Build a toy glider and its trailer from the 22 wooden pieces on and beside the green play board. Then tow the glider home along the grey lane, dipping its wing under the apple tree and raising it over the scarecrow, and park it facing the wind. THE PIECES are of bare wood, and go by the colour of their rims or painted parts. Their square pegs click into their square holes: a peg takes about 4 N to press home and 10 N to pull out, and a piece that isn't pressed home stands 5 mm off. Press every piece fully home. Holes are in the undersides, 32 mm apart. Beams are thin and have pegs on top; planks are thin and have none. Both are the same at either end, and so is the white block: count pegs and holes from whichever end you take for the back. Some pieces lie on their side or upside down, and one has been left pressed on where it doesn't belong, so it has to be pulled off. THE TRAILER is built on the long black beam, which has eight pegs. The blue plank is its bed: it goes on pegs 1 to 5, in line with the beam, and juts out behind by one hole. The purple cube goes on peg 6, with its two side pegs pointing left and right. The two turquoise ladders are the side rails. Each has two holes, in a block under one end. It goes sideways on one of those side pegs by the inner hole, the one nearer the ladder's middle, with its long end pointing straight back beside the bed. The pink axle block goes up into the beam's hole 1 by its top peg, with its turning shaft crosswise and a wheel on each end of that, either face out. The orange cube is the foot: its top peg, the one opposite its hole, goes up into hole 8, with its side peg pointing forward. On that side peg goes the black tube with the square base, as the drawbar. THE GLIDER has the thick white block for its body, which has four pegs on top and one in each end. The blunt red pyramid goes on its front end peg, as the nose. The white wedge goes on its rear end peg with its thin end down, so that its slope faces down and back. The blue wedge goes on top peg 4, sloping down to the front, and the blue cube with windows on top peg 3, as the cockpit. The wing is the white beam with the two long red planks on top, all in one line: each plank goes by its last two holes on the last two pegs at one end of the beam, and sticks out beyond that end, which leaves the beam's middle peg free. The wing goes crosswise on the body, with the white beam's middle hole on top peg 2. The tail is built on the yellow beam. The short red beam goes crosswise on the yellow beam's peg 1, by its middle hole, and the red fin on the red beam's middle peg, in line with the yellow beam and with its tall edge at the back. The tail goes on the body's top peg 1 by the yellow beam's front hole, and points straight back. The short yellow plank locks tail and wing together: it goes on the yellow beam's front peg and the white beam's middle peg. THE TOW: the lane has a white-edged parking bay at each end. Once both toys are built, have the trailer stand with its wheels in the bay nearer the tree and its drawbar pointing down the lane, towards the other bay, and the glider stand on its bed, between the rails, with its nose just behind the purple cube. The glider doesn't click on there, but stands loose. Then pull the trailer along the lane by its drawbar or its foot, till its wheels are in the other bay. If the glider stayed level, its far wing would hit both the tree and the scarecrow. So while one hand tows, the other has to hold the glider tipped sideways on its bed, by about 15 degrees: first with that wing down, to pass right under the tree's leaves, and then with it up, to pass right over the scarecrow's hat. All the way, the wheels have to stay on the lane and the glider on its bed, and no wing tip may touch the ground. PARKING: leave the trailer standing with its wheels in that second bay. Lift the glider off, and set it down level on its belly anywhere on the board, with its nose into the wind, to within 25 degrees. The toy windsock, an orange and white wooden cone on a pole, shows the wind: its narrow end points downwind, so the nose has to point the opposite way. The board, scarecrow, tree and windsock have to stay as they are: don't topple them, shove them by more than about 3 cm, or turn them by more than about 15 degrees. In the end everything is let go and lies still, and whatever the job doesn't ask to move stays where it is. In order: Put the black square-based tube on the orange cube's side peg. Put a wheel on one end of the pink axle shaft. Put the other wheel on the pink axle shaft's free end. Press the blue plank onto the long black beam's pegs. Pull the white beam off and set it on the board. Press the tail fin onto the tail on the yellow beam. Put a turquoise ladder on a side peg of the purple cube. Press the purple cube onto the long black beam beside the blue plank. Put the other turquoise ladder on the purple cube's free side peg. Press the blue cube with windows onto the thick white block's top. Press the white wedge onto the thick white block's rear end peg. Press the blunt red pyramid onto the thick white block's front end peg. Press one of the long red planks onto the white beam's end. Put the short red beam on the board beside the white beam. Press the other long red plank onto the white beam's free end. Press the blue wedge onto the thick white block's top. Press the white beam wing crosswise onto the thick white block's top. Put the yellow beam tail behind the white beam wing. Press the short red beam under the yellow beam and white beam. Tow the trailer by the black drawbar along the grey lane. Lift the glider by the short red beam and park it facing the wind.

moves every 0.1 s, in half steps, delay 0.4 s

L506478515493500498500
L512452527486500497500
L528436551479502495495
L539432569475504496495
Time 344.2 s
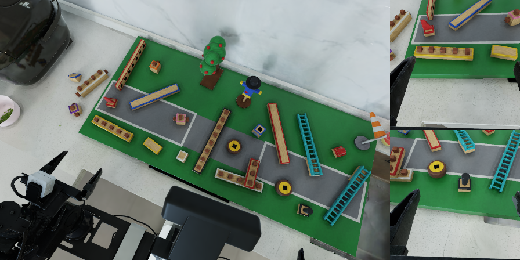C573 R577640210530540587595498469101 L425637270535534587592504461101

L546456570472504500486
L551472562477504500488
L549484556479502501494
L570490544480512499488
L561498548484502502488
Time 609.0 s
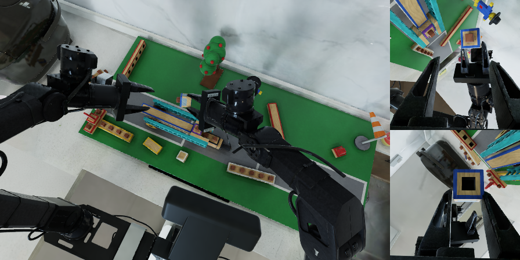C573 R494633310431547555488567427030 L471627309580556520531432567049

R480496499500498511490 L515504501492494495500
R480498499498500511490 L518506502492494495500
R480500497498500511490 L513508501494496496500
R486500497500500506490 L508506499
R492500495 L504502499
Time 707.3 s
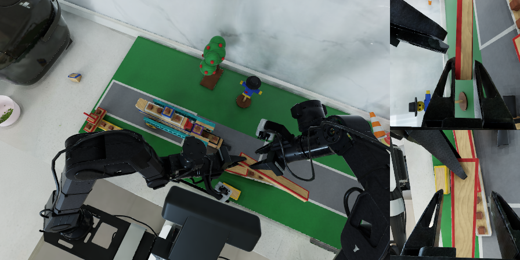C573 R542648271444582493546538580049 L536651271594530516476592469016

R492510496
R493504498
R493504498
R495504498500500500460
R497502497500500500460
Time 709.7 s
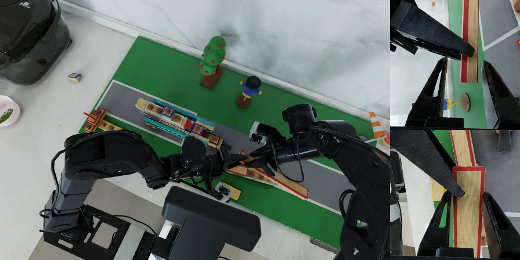C573 R539652271444583494547538580031 L537650271594529516477593470033

L449488496
L443484513495496504500
L451480533491490505500
R509506495506496498490 L471482558490484508500
R520514490509494495490 L487482569488484509500
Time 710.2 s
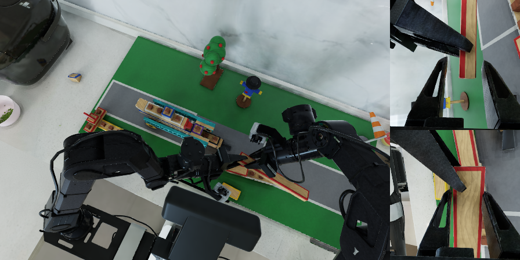C573 R539652270444582493546539580031 L533650270594530516476592469033

R526512488508494493490 L497478572490484508500
R534512487514494491490 L496476574490482508506
R537514484517492489490 L492474576489482506506
R539516479517490489490 L490472581489482506500
R525508486510494492490 L494480551495488504500
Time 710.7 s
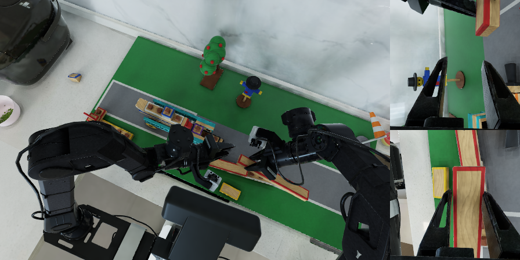C573 R541654268446584494543534584031 L526646283589539523474586456034

R527510486510496492490 L489478551494488502507
R533514485515492490490 L482484560489486506507
R541516478515492488490 L476478577491482505500
R527510488510496492490 L485476551496488501500
R526510488511496494490 L480480548494488502506
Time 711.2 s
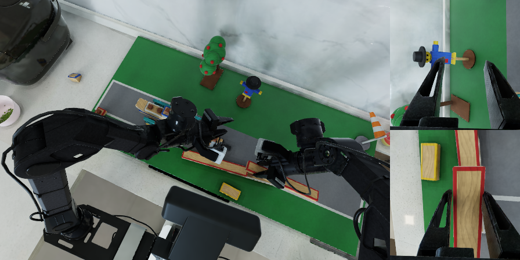C573 R547657265451587500538521590031 L525642296584545529475581447041

R529516487514492491490 L470484556489484506506
R535520480515492488490 L463480573489480506500
R523512487510496492490 L478480549496488501500
R516516492 L472484545496488501505
R514524497505498496490 L461488551491486505505
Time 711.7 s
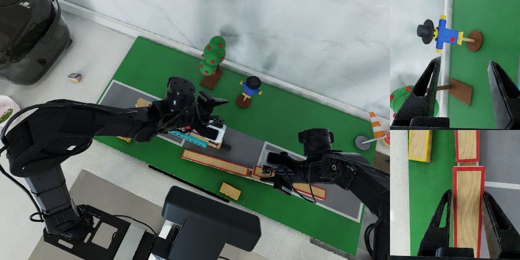C573 R554662261458590507531507595031 L519638311577553536479574436050

R515530494505498496490 L452482565489480506500
R511520494 L470482545494486502500
R507510497 L468486540494488502500
R504504500 L456490547490484502500
R505502502 L443488560491480504500
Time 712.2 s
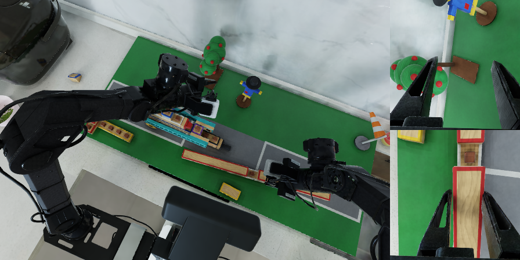C573 R557666259460591511529502596031 L511635324570558542485569429054

R504502500 L463492539494488502500
R504502500 L462492536494488502500
R504502500 L449494540490482502500
L436494552488478502500
L460496534494488502500
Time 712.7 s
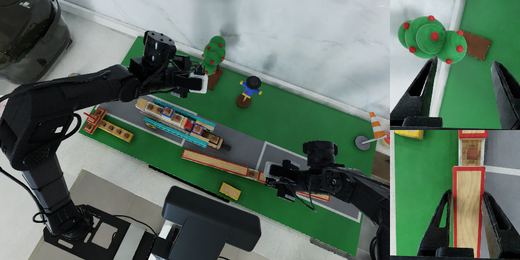C573 R558667259461591511530501596031 L502632333564562545493564423054

L458498531494486502500
L447502535488482502500
L431500545488478502500
L454500532494486502500
L455502528494486502500
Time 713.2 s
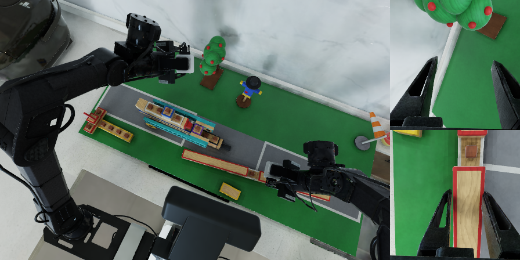C573 R558667259461591511530501595031 L490631342557567548503557418054

L443506530489482500500
L429506537487476500500
L452504526494484502500
L455504521494486500500
L441510524489482500500
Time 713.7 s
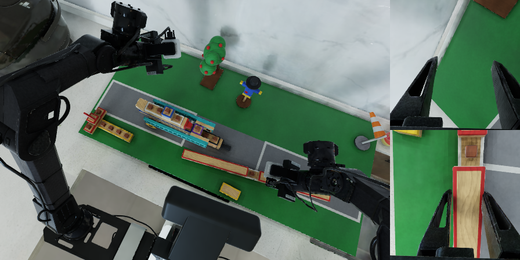C573 R558667259461591511530501595031 L477631350548572550516549415054

L423512533489476500500
L451508523494484500500
L451508518494484500500
L439510519491480499500
L424516524489476500500
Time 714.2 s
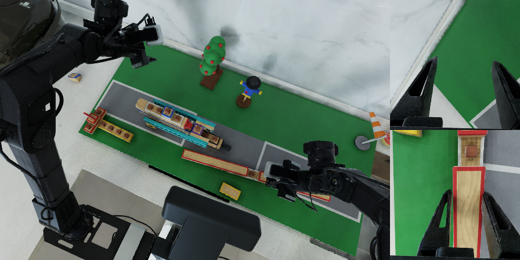C573 R558667259461591511530501595031 L465633355541575552528543414054

L449512517492486501500
L452512514493486498500
L439514514492480496500
L421520517489474498500
L450516510491484499500
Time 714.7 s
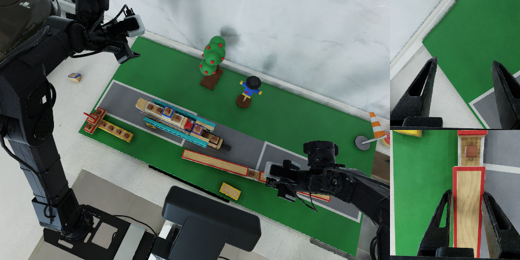C573 R558667259461591511530501595031 L452635360534579552541537417054

L452516509493484498500
L440518510492480496500
L423522512490476497500
L422528508490474495500
L425530505490474495500
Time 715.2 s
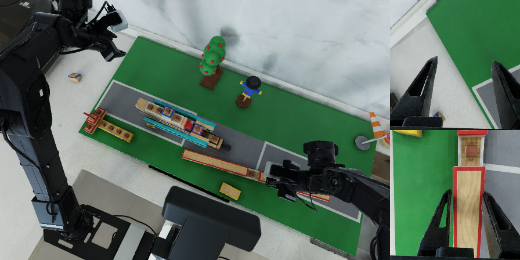C573 R558667259461591511530501595031 L438639363528582551556529422054

L424530503490476495500
L425532500490476495500
L425536498490474495500
L428534495490474495500
L429536493492474495500
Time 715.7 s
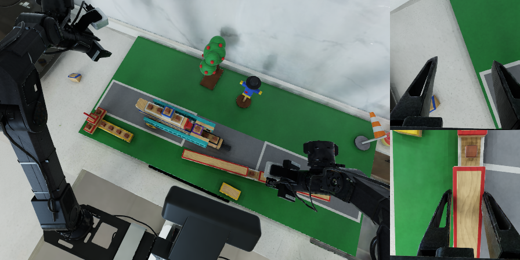C573 R558667259461591511530501595031 L422644364521584550571522433054

L430538490492476495500
L432540489490476495500
L433542487489474493500
L434544484491474493500
L436544483492476495500
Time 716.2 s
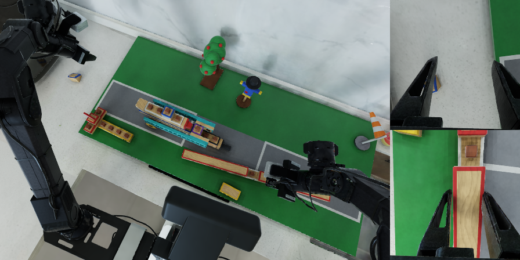C573 R558667259461591511530501595031 L406652363515587547585514449054

L442546481492478495500
L451542484493480494500
L460538483493482494500
L467530487494486496500
L479520491495492498500
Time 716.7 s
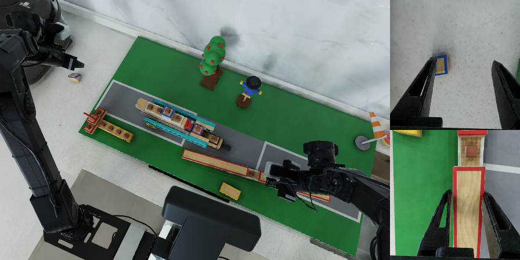C573 R558667259461591511530501595031 L391662361510590543594506467054

L485518495497492499500
L486518497497492499500
L485518495
L485518495497494499500
L485516495497494499500
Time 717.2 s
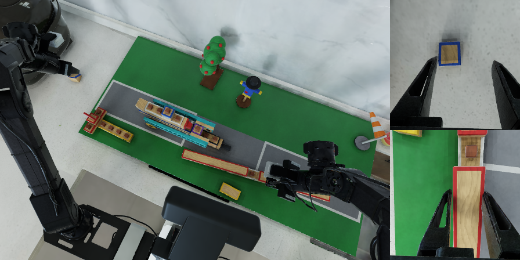C573 R558667259461591511530501595031 L385668359508591541597501477054

L485514495
L485516495498494501500
L488512496
L494508496
L495504498
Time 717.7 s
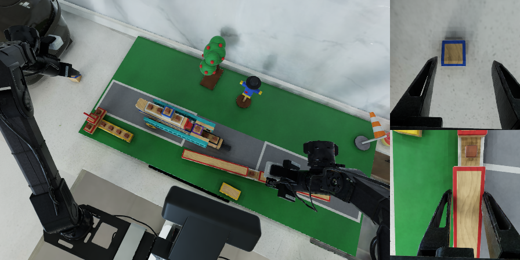C573 R558667259461591511530501595031 L382672358508591540598500481054

L495502498
L495502498
L495502498
hold
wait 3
R503506501
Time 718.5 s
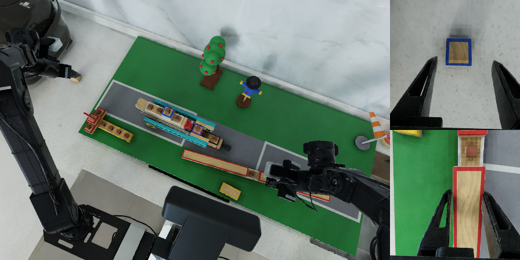C573 R558667259461591511530501595031 L381673358507592540598500483054

R503510503501500497490
R503512501
R500510500
R498508501
R498510501
R497510499
R497510499
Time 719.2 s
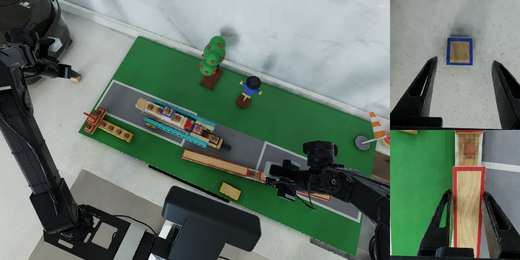C573 R559669259462592512530500595031 L381673358507592540599500483054

R499508498
R499510496
R499506498
hold
hold
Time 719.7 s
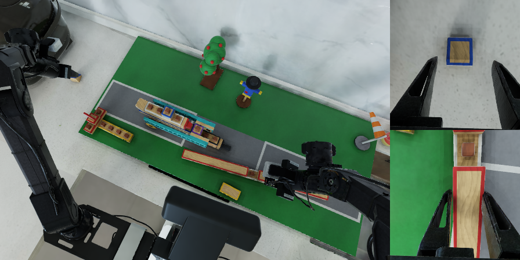C573 R558670259462592512530500595031 L381673358507592540599500483054

hold
R499506496
R500512494497498499490
R500512494
R501518491495498498490
R502522489493500498490
R502524489493500498490
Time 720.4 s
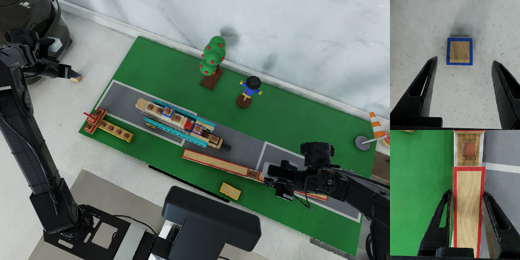C573 R558671259462592512530500595031 L381673358507592540599500483054

R501526487492500496490
R501522487493500498490
R501520487493500498490
R501518487493500498490
R501518487491500499490
R501516487491498499490
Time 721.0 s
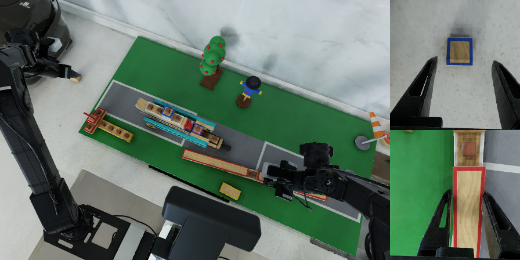C573 R559672259463592512530500595031 L381673358507592540599500483054

R501516487493498498490
R501518487493500498490
R501516487493500498490
R501516487493500498490
R501518487493500498490
R501518487493500498490
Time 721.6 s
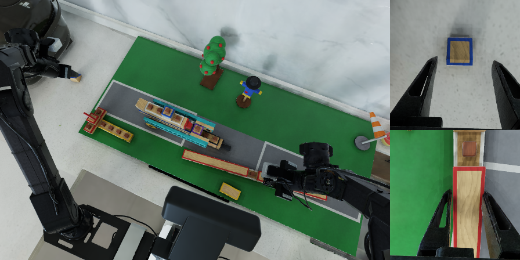C573 R559672259462592512529500596032 L381673358507592540599500483054

R501518487493500498490
R501516487493500498490
R500508496497500499490
R499498503502500499490
R501500502500500500519
R501500502500500500519
R500500500500500500516
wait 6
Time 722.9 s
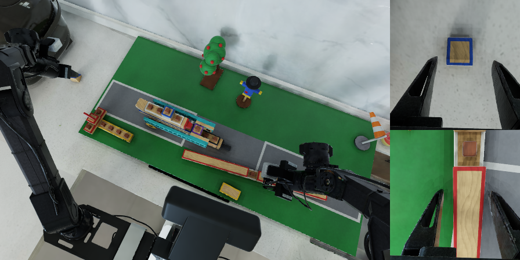C573 R559672259462592511529500596049 L381673358507592540599500483054

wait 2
L501514504
L504530509501502497500
L506542511
L505544513499502498500
L507534514
L511526513
L511512511
L508506510
L507500508503502501460
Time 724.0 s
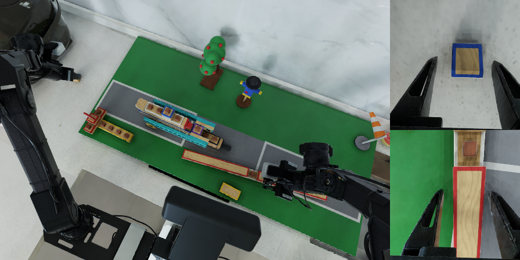C573 R559672259462592511529500596049 L380682360507592539599499483054

L507498508503502501460
L508498505500502500460
L508500504500502500470
L508500504500502500470
L508500504500502500470
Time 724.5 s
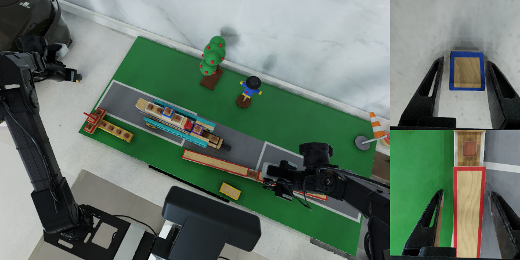C573 R559672259463592511529500596049 L380683361507591540598500483031

R509478496500502500500 L516472503500506500490
R518454491500504500500 L522444502500508500490
R522448492504514500500 L537432501500512500490
R519456493507522502500 L548428503503518501490
R517468487503524503500 L558436500500520500490
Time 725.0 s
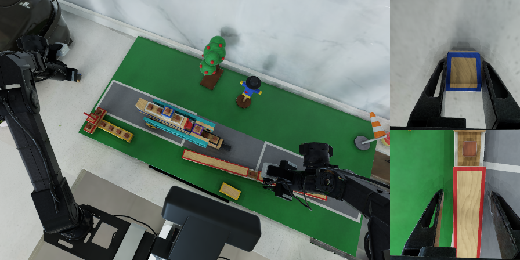C573 R559672258463592510530502596049 L381683361508592539598500481031

R509482490501514502500 L536462499500512500490
R509482490503516501500 L538466499502514499490
R510480488503522501500 L549460494500518500490
R511476485503524503500 L564454493500520500490
R507484491503516501500 L545462500503514501490
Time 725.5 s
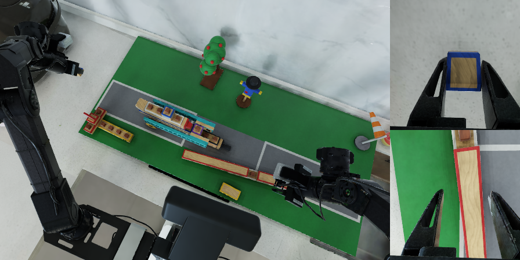C573 R564663256464592518542499591049 L391669360511592537595500470031

R507486491503516501500 L544464498503514501490
R509482490503520503500 L553464493501518502490
R512478487503524501500 L567460490500522500490
R507484491503516501500 L545466496502514499490
R507486491503514501500 L544466496504514500490
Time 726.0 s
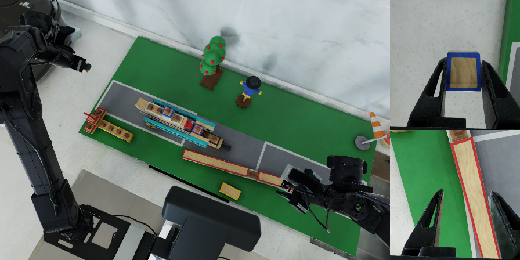C573 R566659254467591526559498581049 L404661359517593534590500456031

R510484488503522501500 L554468490503518501490
R512480487503524501500 L568464487503522501490
R507486491503514501500 L547472493503516501490
R507488491503516501500 L544470492503514501490
R510484488503522501500 L555470488502518499490
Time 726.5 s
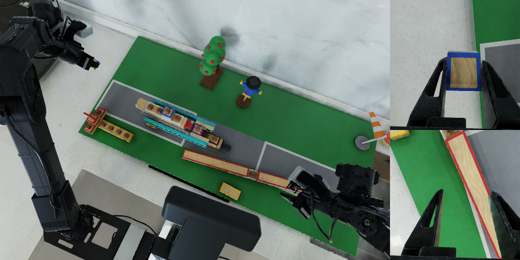C573 R568655252470590532571498571049 L415655357521593532583501444031

R512480487503524501500 L569466485502524499490
R508486493503516501500 L545474489504516499490
R507488491503516501500 L543474490504514500490
R510486488503522501500 L555472482503518501490
R512482487504524500500 L571468478504524499490
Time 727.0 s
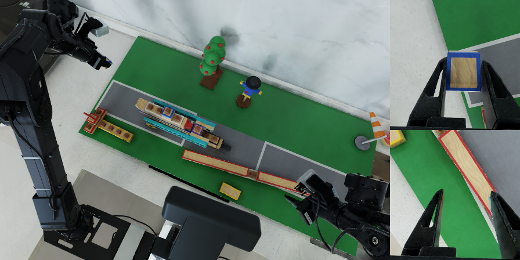C573 R571651249476589539582498557049 L430648353526592529572501431031

R507486491502514499500 L546474487504516499490
R507488491502514499500 L542476486504516499490
R510486488503522501500 L554476478504520500490
R512480487503524503500 L569472472504524500490
R507486491503516501500 L546476481502516499490
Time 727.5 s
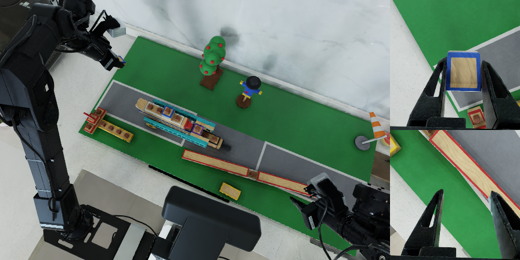C573 R573648247481588543590497544049 L442642350530592527562503422031

R507488491502516499500 L542476482504516499490
R508486488503522501500 L553478476504520499490
R510480488503524503500 L566476467504524499490
R505488492503514501500 L544480479504516499490
R507488491502514499500 L540482476502518499490
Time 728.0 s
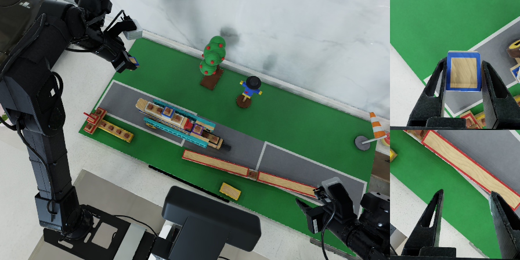C573 R576645245489588547596497528049 L453638345533591524550505413031

R508484486501522502500 L550482468502522499490
R510480486503524503500 L564478461504526499490
R505486492503512501500 L540486474504518499490
R505486492503514501500 L537488473502518499490
R511484489503522501500 L546488463502524499490
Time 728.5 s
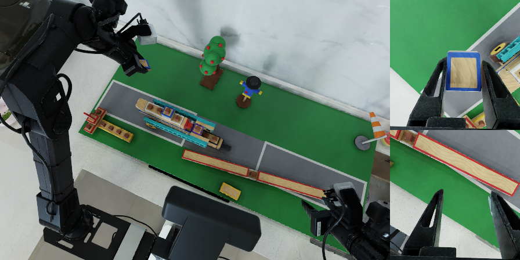C573 R578642242497587549599498510049 L466633338538590520534506406031

R511480489504520500500 L557486457504526499490
R507480491503518501500 L555492454502528499490
R507482491503516501500 L554494450502532499490
R505486496503512501500 L544496458502526499490
R501492497503506501500 L539502456501526502490
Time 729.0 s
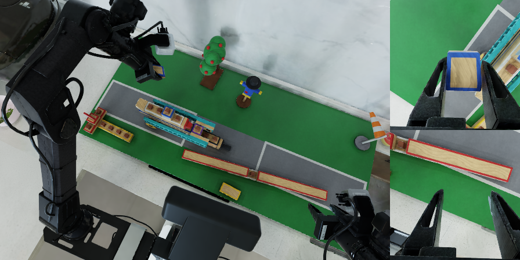C573 R581638239505586551600499492049 L479630328542590513512509401031

R498496501 L540508447500532504490
R498496501 L531508458499524503490
L524518457497526503490
L520526450496532506490
L515522460495522504490
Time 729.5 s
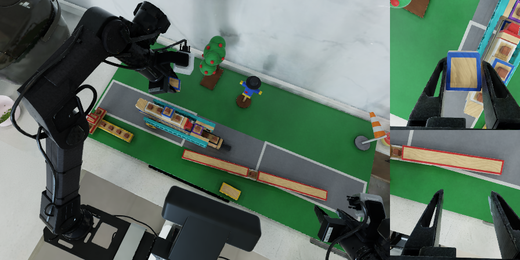C573 R582636238508586551599499485049 L490631317543590503487509401031

L503524469495514504490
L494530472496514506490
L493526471496514506490
L495520476497510503490
L496516482496508501490
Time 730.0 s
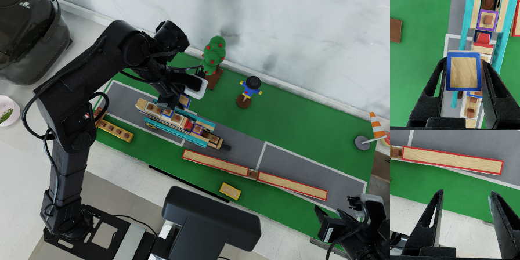C573 R582636238508585551599499485049 L493637308538592492468505405031

L495514487496506501490
L495512493
L494512496
L494512496
L494512496
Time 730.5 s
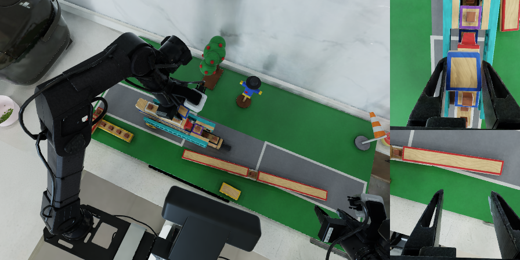C573 R582636238508585551599500485049 L492642303535593487461502408031

L494510496499502503490
L495504498
hold
hold
hold
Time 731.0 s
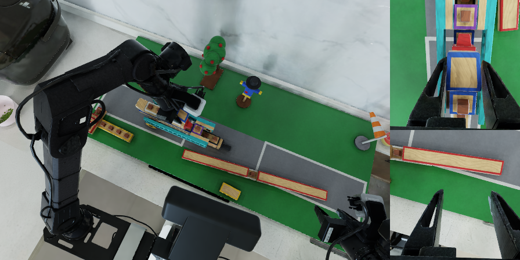C573 R582636238508585551599500485049 L492645302535593486460501408031

L485502506497500499490
L476504509
L474504512
L484500508
L491500504
L494502502
